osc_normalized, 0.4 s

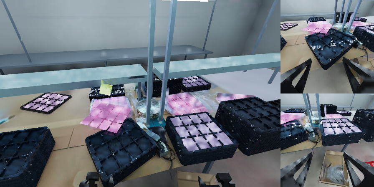R 443 -253 202, 93 0 -37, 1 -100 3, 90. L 447 236 208, 94 -1 -35, -1 -100 0, 89. Base. Head 0 31. Camera 151 60 827, 86 0 -51, 0 -100 0

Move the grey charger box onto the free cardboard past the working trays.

[0.000, 0.000, 0.000, 0.000, 0.000, 0.000, -0.99, 0.000, 0.000, 0.000, 0.000, 0.000, 0.000, -0.98, 0.120, -0.042, 0.000, 0.000, 0.000]
